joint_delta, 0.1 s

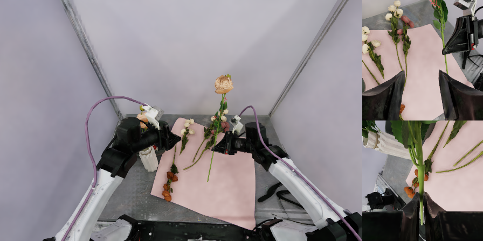R joints 19 79 68 -23 -33 30, 313 -73 254, 46 75 -47, 36 -65 -68, 5. L joints -20 68 78 -28 27 -11, 302 107 369, 64 -72 -26, -64 -69 33, 49. Camera -48 55 884, 64 4 -77, 3 -100 -2

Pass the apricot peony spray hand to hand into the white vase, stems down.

R522476500542436446495 L462570596445549465505
